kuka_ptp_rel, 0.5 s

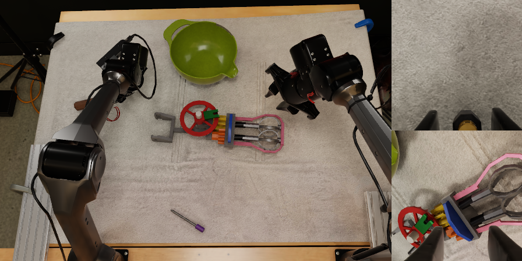R joints 21 91 -78 63 -15 65, 356 -112 174, 22 36 -91, -62 -67 -41, 32. L joints -7 116 -80 43 -25 -54, 472 290 31, 32 38 -87, 76 -65 -1, 37. Camera -33 17 968, 37 6 -93, 0 -100 -7

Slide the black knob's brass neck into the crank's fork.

R: GRIP(31.5)
L: PTP_REL {A1 0.15, A2 0.00, A3 0.00, A4 -0.61, A5 0.41, A6 0.01}
L: GRIP(0.0)
